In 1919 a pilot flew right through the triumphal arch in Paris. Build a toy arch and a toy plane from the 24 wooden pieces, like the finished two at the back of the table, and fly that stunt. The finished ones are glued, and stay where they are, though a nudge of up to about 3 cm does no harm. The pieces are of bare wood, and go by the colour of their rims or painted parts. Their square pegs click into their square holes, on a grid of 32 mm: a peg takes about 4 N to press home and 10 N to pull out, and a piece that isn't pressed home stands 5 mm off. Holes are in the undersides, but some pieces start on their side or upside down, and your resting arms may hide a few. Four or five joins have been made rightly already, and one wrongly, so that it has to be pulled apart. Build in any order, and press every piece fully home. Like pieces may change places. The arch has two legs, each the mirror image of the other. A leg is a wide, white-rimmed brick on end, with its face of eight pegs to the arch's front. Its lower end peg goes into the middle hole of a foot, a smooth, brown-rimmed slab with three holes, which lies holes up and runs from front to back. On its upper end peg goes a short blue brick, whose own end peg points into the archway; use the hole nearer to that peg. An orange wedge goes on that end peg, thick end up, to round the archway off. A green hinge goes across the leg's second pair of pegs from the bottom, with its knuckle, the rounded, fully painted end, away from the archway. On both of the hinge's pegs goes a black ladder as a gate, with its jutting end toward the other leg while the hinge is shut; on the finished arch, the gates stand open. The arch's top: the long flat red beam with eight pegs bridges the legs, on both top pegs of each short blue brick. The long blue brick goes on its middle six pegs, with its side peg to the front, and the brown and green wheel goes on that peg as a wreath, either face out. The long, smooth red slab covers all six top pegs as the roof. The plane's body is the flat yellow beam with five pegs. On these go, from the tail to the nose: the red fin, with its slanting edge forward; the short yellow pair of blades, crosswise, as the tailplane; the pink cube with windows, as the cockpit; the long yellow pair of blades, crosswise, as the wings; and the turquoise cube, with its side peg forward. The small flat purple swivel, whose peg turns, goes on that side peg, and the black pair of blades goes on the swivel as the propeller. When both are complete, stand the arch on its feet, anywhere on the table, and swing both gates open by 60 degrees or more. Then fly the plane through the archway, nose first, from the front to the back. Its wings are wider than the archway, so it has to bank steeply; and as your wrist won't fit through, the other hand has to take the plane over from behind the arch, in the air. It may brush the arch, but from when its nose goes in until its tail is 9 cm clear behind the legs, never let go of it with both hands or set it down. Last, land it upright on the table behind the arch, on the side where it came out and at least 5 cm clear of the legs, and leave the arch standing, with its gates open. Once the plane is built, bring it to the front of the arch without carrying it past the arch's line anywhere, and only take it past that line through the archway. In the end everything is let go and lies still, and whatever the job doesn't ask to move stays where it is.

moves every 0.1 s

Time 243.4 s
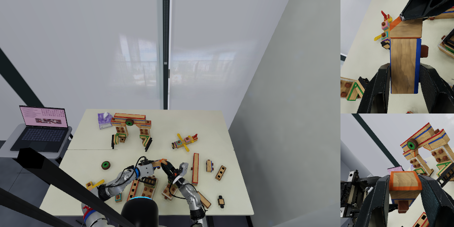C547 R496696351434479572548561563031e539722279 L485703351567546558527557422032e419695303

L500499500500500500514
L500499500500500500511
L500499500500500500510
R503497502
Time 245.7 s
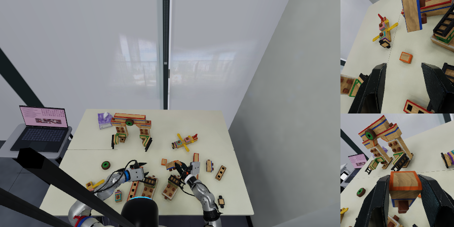C547 R517703353448514584577552538031e551712276 L478701345575542551520559422042e410695294

R537505496492510483490 L527488493510521499500
R537504495492510483490 L527494492510521501500
R538503494493510483490 L527498490509520503500
R537502493494510483490 L526500489509520505500
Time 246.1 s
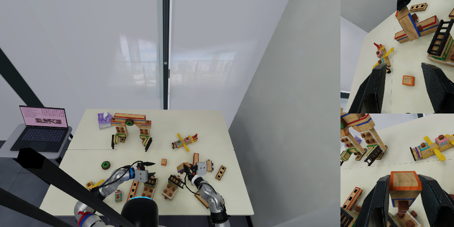C547 R528704351461530587588539526031e556706273 L487698342585537537503567426042e414696298

R537502493494510482490 L525503488509519507500
R536501493494510482490 L524506488510519507500
R536502493494510481490e505488496 L523509487510518508500
R536504493494511481490e504491496 L521510486510518509500
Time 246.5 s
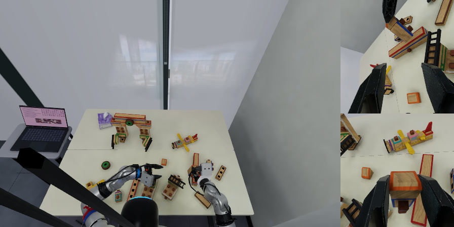C547 R540706348480545587597519513031e560700270 L497698337589541520479576438042e420695303

R536516493494511482490 L518512487509517510500
R535525494495510483490 L516513487509516510500
R526522497497507488490 L511511491506512508500
R515511499499504493490 L511512491507512509500
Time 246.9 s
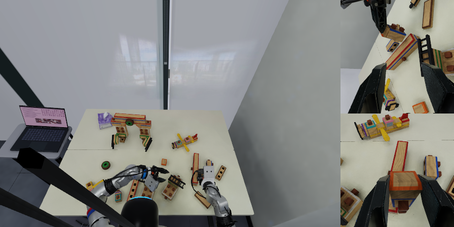C547 R549713346495552585600503504031e560700268 L503701333587548508461579452042e424694307

R508502501501502497490 L512514489508513510500
R505500500 L513517487510515512500
R505499500 L511519488510515513500
R504499500 L510519489511515513500
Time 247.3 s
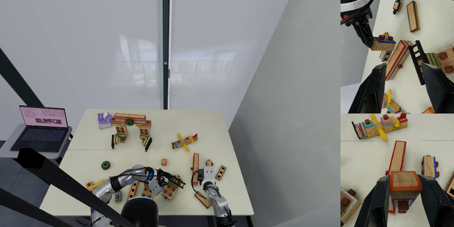C547 R550714346496552585600502503031e559701268 L507706328581559499444577470042e429693310

R504499500 L508520490511515514500
R504499500 L506521491511515514500
R503499500 L505521492511514514500
R502499500 L503522494511514515500
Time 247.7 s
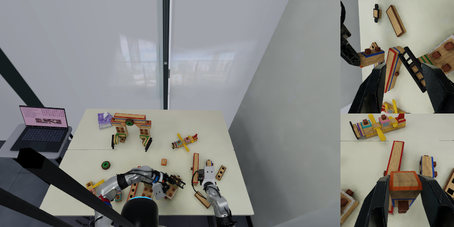C547 R551713346497552585600501502031e559700267 L510711325572570495430571489042e435691312

L501521495511513515500
L499521496511513515500
L498521497511512515500
L498520499512512515500
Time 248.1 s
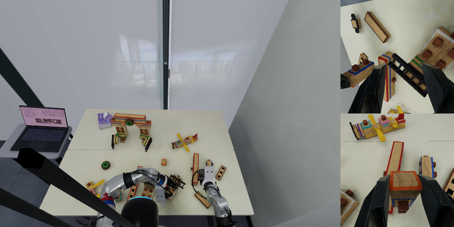C547 R551713346497552586600501502031e559700267 L510719323556583496418556513042e441688314

L497520500512512516500
L495520502512511516500
L494519504512511516500
L493518506513511516500
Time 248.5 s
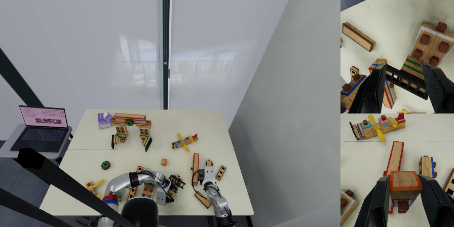C547 R551713346497552586600501502031e559700267 L509724324540592502413537533042e447686315

L492517507513511516500
L491517508513510516500
L491516509512508514500
L493512507509506511500
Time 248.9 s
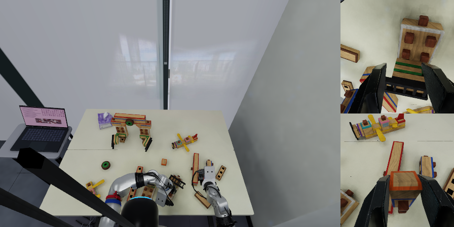C547 R551713346498552586600501502031e559700267 L507729326525596512414517548042e451684315

L494510506506504508538
L495508505505503507538
L495509506505503507525
L495508506505503507507
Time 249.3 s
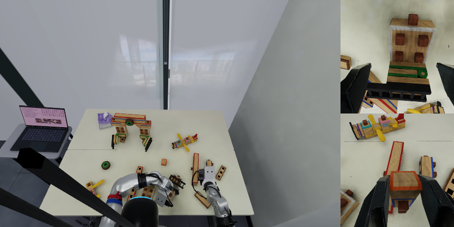C547 R551713346498552586600501502031e559700267 L506732327519597517415507553079e454684314

L495509506505503506500
L496507505504503505500
L497505503502502503500
L498503502
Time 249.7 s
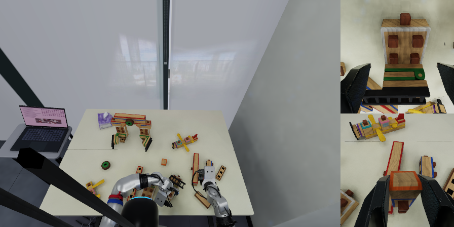C547 R551713346498552586600501502031e559700267 L505734328515597521417501556079e455684314

L499501501
L499501501
hold
hold
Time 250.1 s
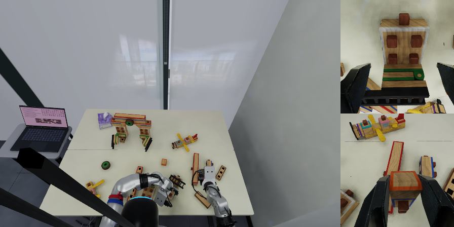C547 R551713346498552586600501502031e559700267 L505734329514597521417500556079e455684314

hold
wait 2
L500510501501500499500
L500518502
L500521502502499498500
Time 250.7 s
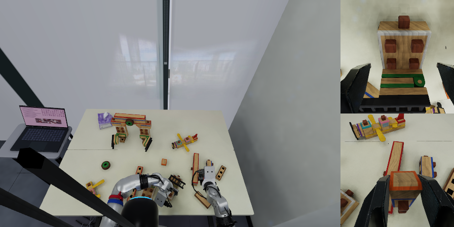C547 R551713346498552586600501502031e559700267 L505738329515597521417501555079e455686314

L501518502
L501515502
L500512503
L501511502
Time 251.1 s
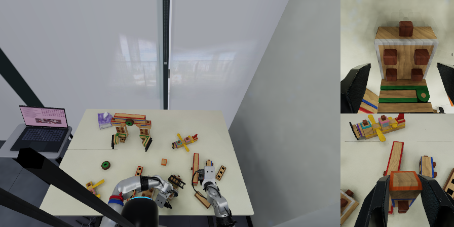C547 R551713346498552586600501502031e559700267 L505742330516596522417501555079e455689314

L500508501
L500508500
L500509500
L500510501
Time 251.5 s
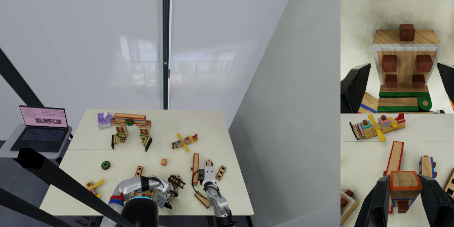C547 R551713346498552586600501502031e559700267 L505745330516596522417501555079e455690314

L500508501
L500505500500500500460
L500503499500500500460
L500502499499500500460
